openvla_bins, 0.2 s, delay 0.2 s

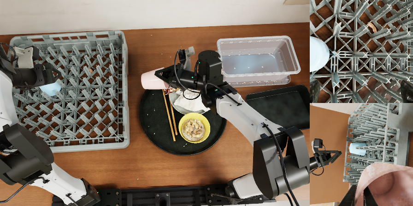R 14 -99 755, -88 -22 42, 37 24 90, 8. L -376 -94 791, 26 -13 96, 94 -20 -28, 81. Camera 881, -1 -37 -93

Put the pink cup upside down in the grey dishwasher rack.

129 127 125 125 120 132 0 168 134 120 133 164 110 239
